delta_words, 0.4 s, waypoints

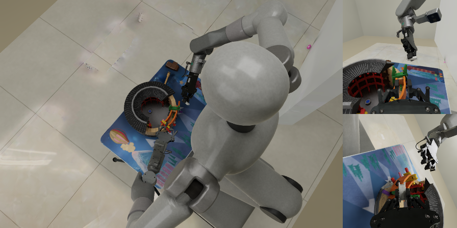R 68 1256 467, -28 48 -83, -66 -72 -20, 13. L -14 1245 335, 31 9 95, 95 0 -31, 17. Camera 1431, 0 95 30, 100 0 0

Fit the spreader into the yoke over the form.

R left 22 up 22 near 7 tipaway 24 ccw 21 tipleft 5 close 13 L right 0 tipaway 0 open 1
